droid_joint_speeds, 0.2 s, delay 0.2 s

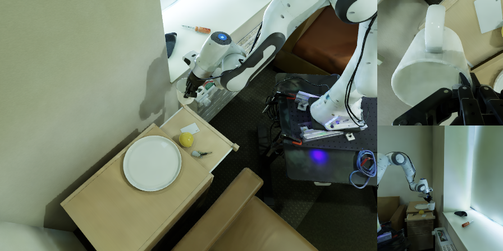R joints -14 26 13 -123 -4 169 -9, 658 3 353, 34 7 -94, -14 99 2, 7. Camera 602 620 1266, 3 -45 -89, -100 -8 0

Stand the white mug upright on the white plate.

[0.11, 0.10, 0.04, 0.15, -0.03, -0.06, 0.00, 1.00]
